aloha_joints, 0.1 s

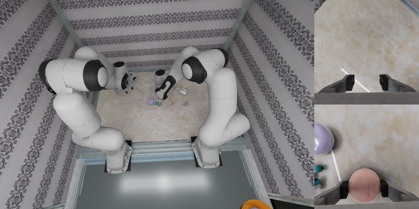R joints 18 36 12 -126 -21 160 15, 452 -25 18, 0 0 -100, 97 -23 0, 50. L joints -13 10 3 -146 -1 156 -4, 448 234 122, 0 0 -100, 65 -76 0, 47. Camera -191 -2 981, 49 1 -87, -5 -100 -5
[-0.219, 0.179, 0.053, -2.554, -0.025, 2.731, -0.062, 0.61, 0.315, 0.623, 0.204, -2.205, -0.362, 2.794, 0.269, 0.65]

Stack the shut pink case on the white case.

[-0.219, 0.179, 0.053, -2.554, -0.025, 2.731, -0.062, 0.62, 0.307, 0.599, 0.212, -2.228, -0.357, 2.791, 0.266, 0.60]
